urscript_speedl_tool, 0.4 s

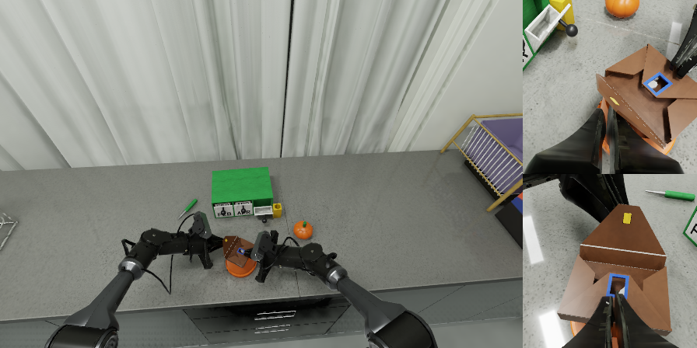R -40 751 345, -82 49 28, 30 -3 95, 0. L -120 749 379, 77 56 31, 38 0 -92, 0. Camera 854, 0 75 66, 100 0 0

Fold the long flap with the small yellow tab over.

speedl(in_tool([0.000, 0.000, 0.000, 0.00, 0.01, -0.01]), a=5) # right
rq_move(255) # right
speedl(in_tool([0.052, 0.044, 0.006, 0.00, 0.00, 0.00]), a=5) # left
rq_move(255) # left
